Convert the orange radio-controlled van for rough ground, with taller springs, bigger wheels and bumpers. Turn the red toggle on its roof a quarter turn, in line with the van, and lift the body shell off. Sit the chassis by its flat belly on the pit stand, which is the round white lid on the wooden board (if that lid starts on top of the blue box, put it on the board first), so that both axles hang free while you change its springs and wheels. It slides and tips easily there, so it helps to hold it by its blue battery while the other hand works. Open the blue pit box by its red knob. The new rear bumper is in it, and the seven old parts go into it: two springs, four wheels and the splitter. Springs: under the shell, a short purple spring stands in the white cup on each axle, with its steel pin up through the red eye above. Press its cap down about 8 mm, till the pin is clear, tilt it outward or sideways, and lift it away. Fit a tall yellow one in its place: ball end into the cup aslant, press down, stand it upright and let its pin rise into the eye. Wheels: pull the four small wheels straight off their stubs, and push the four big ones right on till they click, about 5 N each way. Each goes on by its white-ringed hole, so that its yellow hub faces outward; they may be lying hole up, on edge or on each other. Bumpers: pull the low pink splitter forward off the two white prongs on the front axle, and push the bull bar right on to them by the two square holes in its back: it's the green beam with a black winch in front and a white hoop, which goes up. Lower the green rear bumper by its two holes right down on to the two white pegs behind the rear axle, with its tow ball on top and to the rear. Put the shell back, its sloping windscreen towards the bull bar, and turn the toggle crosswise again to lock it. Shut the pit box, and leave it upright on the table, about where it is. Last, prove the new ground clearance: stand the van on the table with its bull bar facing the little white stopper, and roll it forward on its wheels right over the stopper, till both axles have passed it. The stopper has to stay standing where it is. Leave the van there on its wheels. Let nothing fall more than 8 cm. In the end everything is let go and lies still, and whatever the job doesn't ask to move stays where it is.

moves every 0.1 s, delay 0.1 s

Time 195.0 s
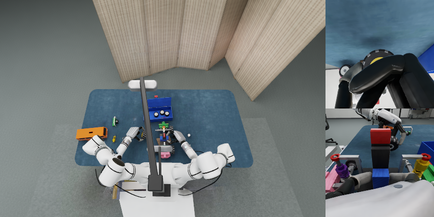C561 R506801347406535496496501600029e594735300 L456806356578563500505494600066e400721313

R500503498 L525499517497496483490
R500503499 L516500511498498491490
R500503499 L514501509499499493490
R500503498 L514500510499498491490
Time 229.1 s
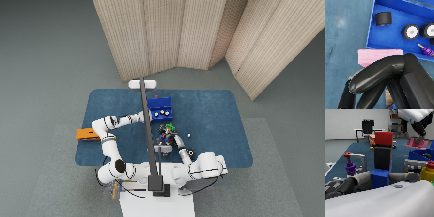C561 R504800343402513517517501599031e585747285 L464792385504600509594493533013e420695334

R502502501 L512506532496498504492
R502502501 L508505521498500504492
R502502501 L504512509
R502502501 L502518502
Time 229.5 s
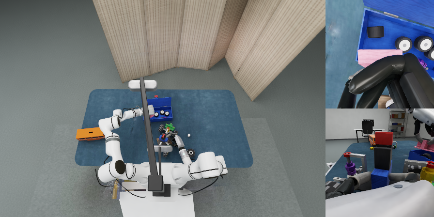C561 R504800343402513517517501599031e585747285 L468794396500600504593498536013e427700336

R502502501 L500520499
R502502501 L500516500
R502502501 L500513500
R502502501 L501511499
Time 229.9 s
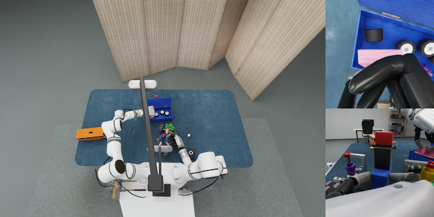C561 R504800343402513517517501599031e585747285 L468800397500600504594499535013e428707334

R502502501 L500509498
R502502501 L501509498
R502502501 L500509498
R502502501 L501510497
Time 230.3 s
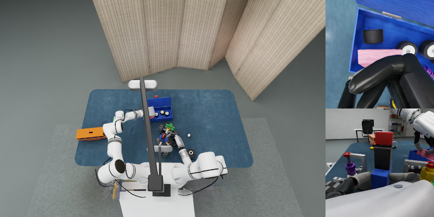C561 R504800343402513517517501599031e585747285 L468803397500600504594499535013e429711333

R502502501 L500506498499499500516
R502502501 L501504497499499500516
R502502501 L500502499499500500512
R502502501
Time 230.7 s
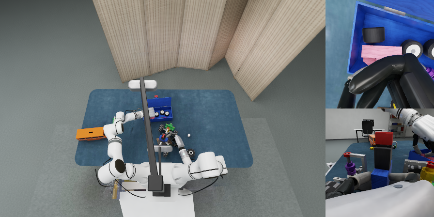C561 R504800343402513517517501599031e585747285 L468805396500600503593499536017e429713333

R502502501
R502502501 L500503497
R502502501
R502502501
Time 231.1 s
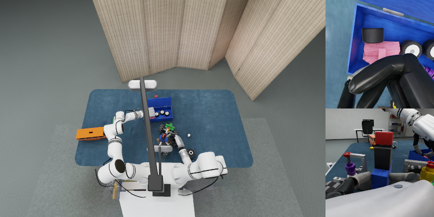C561 R504800343402513517517501599031e585747285 L468805396500600503594499535018e429714333

R502502501
R502502501
R502502501
R502502501
R502502501
R502502501
R502502501
R502502501
R502502501
R502502501
R502502501
R502502501
R502500501 L501488498500499500500
R502499501500502499490 L502477496500498499500
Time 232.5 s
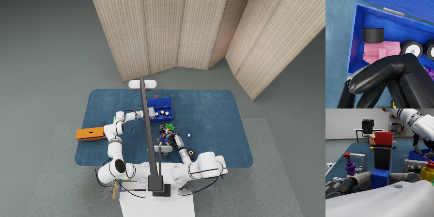C561 R504800343402513517517501598031e585747284 L468805396499600502594500535018e429713333

R503499502501506499490 L505476487496493493500
R502500502501509499490 L506486475493489488500
R500502502500506499490 L506494467491487487517
R500503501 L505495468491486487517
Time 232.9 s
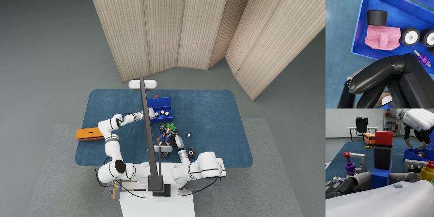C561 R505800344404514525525499597031e583748281 L470799388510599497589493545022e424702334

R500503500 L505495469491487486509
R500503500 L505495469491487486500
R500503500 L505495470491487487500
R500503500 L506494469491487487500
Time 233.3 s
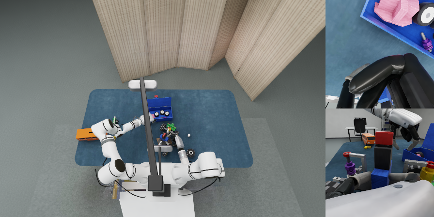C561 R505800344404514526526499597031e582749281 L471798376527596489579485560032e417701332

R500503499 L505495469492487487500
R500503499 L505495469492487486500
R500503499 L505496469491487486500
R500503499 L506496468491487487500
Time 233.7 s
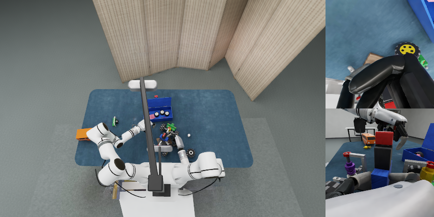C561 R505800344404514526526499597031e581749281 L474796361549586484561479577032e408707326

R500503499 L505496469492487487500
R500503499 L506496469492487486500
R500503499 L505498471492487487500
R500503499 L506499472491487487500
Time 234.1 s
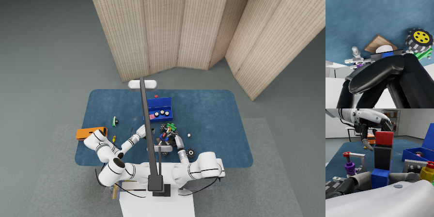C561 R505800344404514526526499597031e581749281 L476795350565574485544478587032e403714320

R500503499 L505500474491488487500
R500503499 L505501475491488487500
R500503499 L504503477492488488500e495526469
R500503499 L505504480492488488500e497525470
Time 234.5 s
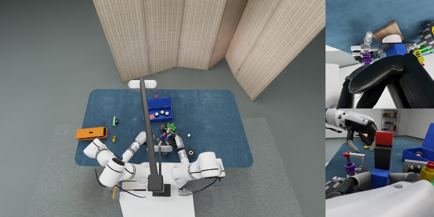C561 R505800344404514526526499597031e581749281 L478795339580559490524483596032e400725310

R500503499 L503503490495492492500
R500503499 L502504492496493493500
R500503499 L502504492495493493500
R500503499 L503505490495493493500
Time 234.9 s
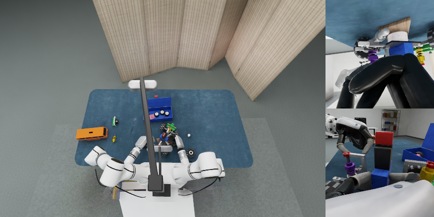C561 R505800344404514526526499597031e581749281 L480797333589545498507491599032e400733300

R500503499 L501503495497495496500
R500503499 L501504495497496496500
R500503499 L501504496497495495500
R500503499 L502505494496495495500
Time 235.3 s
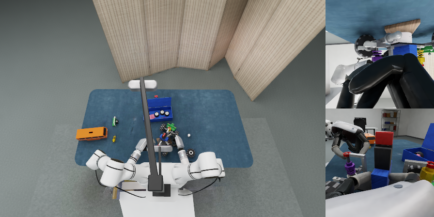C561 R505800344404514526526499597031e581749281 L480798330592539502500495600032e401736296

R500503499 L502505494496495495500
R500503499 L501504496497496496500
R500503499 L500502499499498498500
R500503499
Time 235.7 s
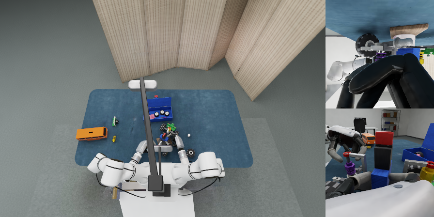C561 R505800344404514526526499597031e581749281 L481800328595532506493500600032e403740291

R500503499
R500503499
R500503499
R500503499
R500503499
R500503499
R500503499
R500503499
R500503499
R500503499
R500503499
R500503499 L506502500
R500503499 L511503500500499501500
R500503499 L512503501
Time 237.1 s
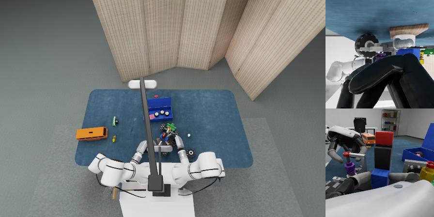C561 R505800344404514526526499597031e581749281 L482800328594532507493500600032e404741291

R500503499 L509502501
R500503499 L507502501
R500503499 L507503501
R500503499 L507503501499500501500
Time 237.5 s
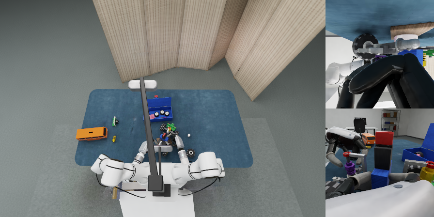C561 R505800344404514526526499597031e581749281 L486801329594532508492500600032e406743290

R500503499 L507502501e501503493
R500503499 L506501500e500502492
R500503499 L503501500500499500465
R500503499 L501501500500500500465
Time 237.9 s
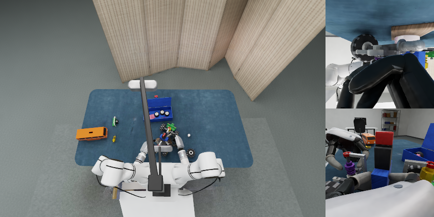C561 R505800344404514526526499597031e581749281 L488801329594533508491501600027e407744289

R500503499 L500500500500500500484
R500502499 L500500500500500500484
R500502499 L500500500500500500484
R500503499
R500503499
R500503499
R500503499
R500503499
R500503499
R500503499
R500503499
R500503499
R500503499
R500502499
R500502499
R500503499
R500503499 L499503500
R500503499 L499505500
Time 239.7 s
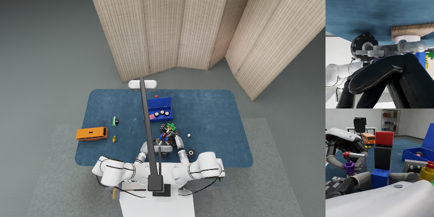C561 R505800344404514526526499597031e581749281 L489802329594533508491501600022e407744288

R500503499 L500507500
R500503499 L500509500
R500503499 L499507500
R500502499 L499504499
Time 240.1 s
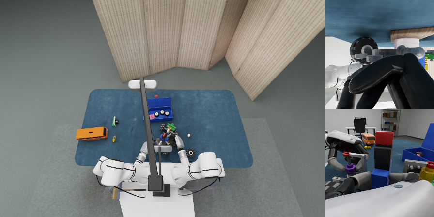C561 R505800344404514526526499597031e581749281 L489803329594532508491500600022e408745288

R500502499 L500502499
R500503499 L500502499
R500503499 L499502499
R500503499 L499503499
R500502499 L500502499
R500502499 L499502499
R500503499
R500503499
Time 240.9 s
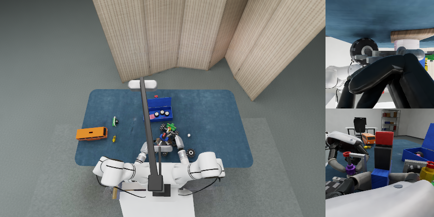C561 R505800344404514526526499597031e581749281 L489804329594533508491501600022e408745288

R500503499
R500502499
R500502499
R500503499 L499501500497500495490
R500503499 L498501501494500490490
R500502499 L498501501493501490490
R500502499 L498500501493501490490
R500503499 L497497502493501488490
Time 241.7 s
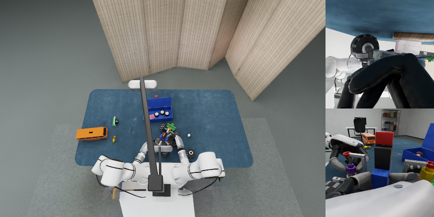C561 R505800344404514526526499597031e581749281 L488804329598519507491511599022e406743289

R500503499 L496493503493501487490
R500503499 L494488504494502490490
R500502499 L493485505496502492490
R500502499 L496488504499501496490e491492500
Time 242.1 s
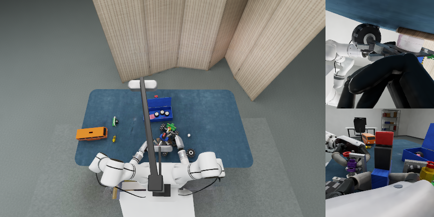C561 R505800344404514526526499597031e581749281 L486802330600504505494522597022e404740292

R500503499 L501493502e496498497
R500503499 L503495501
R500503499 L502496502
R500503499 L502496502
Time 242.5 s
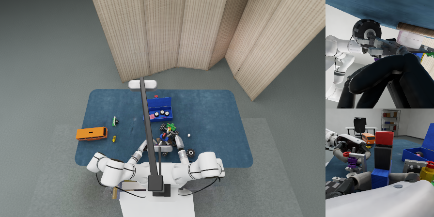C561 R505800344404514526526499597031e581749281 L484800331600502505495524597022e401738292

R500503499 L502496502
R500502499 L502497501
R500502499 L501498501
R500503499 L501498501
R500503499
R500503499
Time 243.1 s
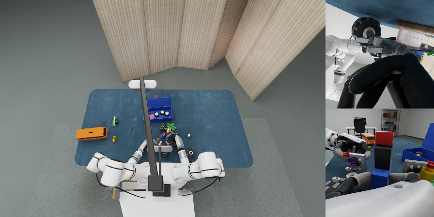C561 R505800344404514526526499597031e581749281 L484799331600501505495523597022e401738293

R500503499
R500502499
R500502499 L494496504
R500503499 L489492509
R500503499 L492488520501502506490
R500503499 L499485528502505511490
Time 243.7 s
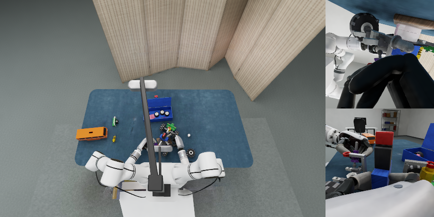C561 R505800344404514526526499597031e581749281 L482797334600503504496523597022e399735295

R500503499 L503484527502505509490
R500502499 L504488528501505509490
R500502499 L505489531501506512490
R500503499 L504489527502504509490
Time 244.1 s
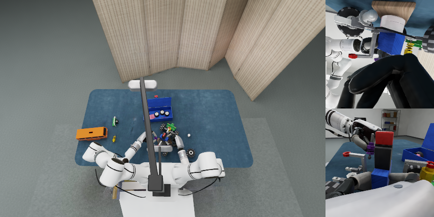C561 R505800344404514526526499597031e581749281 L483791345598519497500519598022e398725306

R500503499 L504492526502505509490
R500503499 L504497529501506512490
R500503499 L504494527502504509490
R500502499 L505497525502505509490
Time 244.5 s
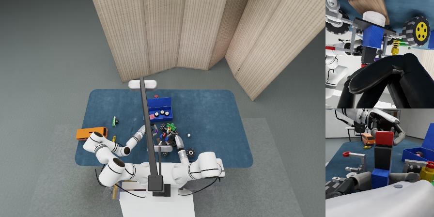C561 R505800344404514526526499597031e581749281 L485788357594533491504516599022e401714317

R500502499 L505500530502507513490
R500503499 L503498527502505510490
R500503499 L504499526502505509490
R500503499 L504503530502506513490
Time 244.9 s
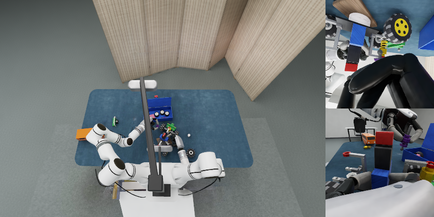C561 R505800344404514526526499597031e581749281 L486787367588545486509515599022e406706325

R500502499 L503499527503504510490
R500502499 L504500526502504509490
R500503499 L503505530501506512490
R500503499 L503501527502505510490
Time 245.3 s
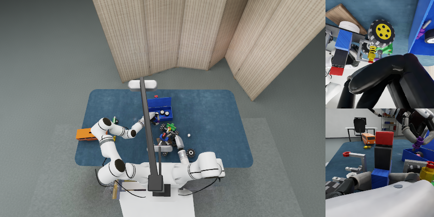C561 R505800344404514526526499597031e581749281 L488788379578560480514514598022e416698332

R500503499 L502504525502505510490
R500502499 L503509529502506513490
R500502499 L504506525502505510490
R500503499 L504510523502505509490
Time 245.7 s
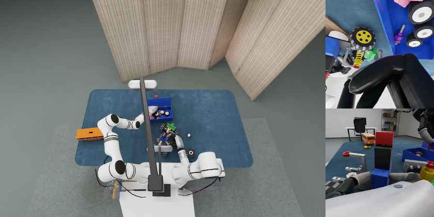C561 R505800344404514526526499597031e581749281 L490789391566572477520513597022e427694336

R500503499 L502517526501505512490
R500503499 L503513524502504510490
R500502499 L502516512501503505490
R500502499 L499521503
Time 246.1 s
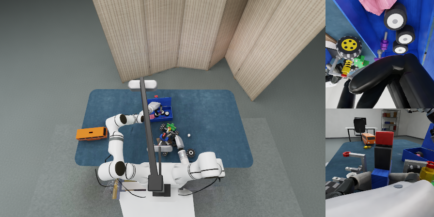C561 R505800344404514526526499597031e581749281 L491794401554580476524513596022e436696337

R500503499 L499520499499500501490
R500503499 L499515501
R500503499 L499512501
R500503499 L498511500
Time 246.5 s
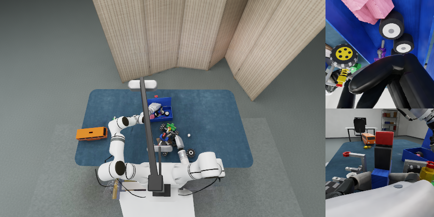C561 R505800344404514526526499597031e581749281 L492800402553581475525513596022e438703337

R500502499 L499509499
R500502499 L498509499
R500503499 L499509499
R500503499 L499509499
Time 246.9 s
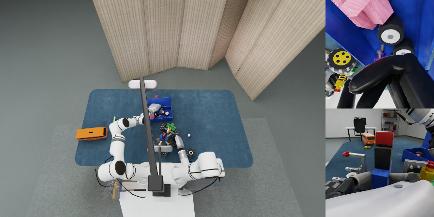C561 R505800344404514526526499597031e581749281 L491804402553581475525513596022e438707336

R500503499 L499506499499500501517
R500502499 L498503499499500501517
R500502499 L499501500500500500513
R500503499
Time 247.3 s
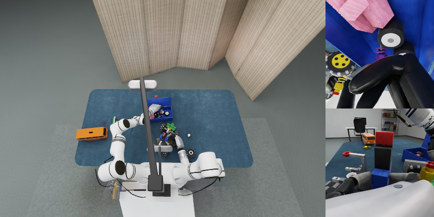C561 R505800344404514526526499597031e581749281 L491805402552581475525513596026e438708336

R500503499 L498502500
R500502499 L498502500
R500502499
R500503499
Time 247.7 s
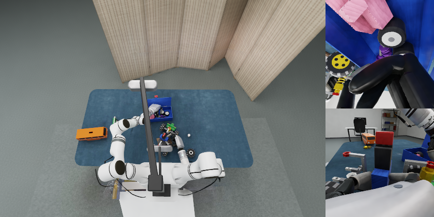C561 R505800344404514526526499597031e581749281 L491805402552582475525513596027e438709335

R500503499
R500502499
R500502499
R500503499
R500503499
R500502499
R500502499
R500503499
R500503499
R500502499
R500502499
R500503499 L499483501503503503500
R500503499 L498467503506505506500
R500502499 L497467508512508508500
R500502499 L496480507514510510500
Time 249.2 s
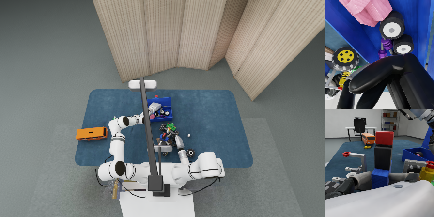C561 R505800344404514526526499597031e581749281 L491798402547585477529509595027e439701337

R500503499 L497489502513511511520
R500503499 L498487505513511510520
R500502499 L497487506514511510511
R500502499 L497487506514511510500
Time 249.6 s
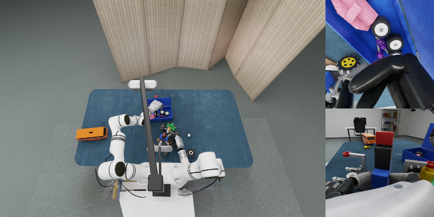C561 R505800344404514526526499597031e581749281 L490793404530594488543498590043e441695338

R500503499 L497487505514511510500
R500503499 L497486505514511510500
R500502499 L497487505514511510500
R500502499 L497486506514511511500
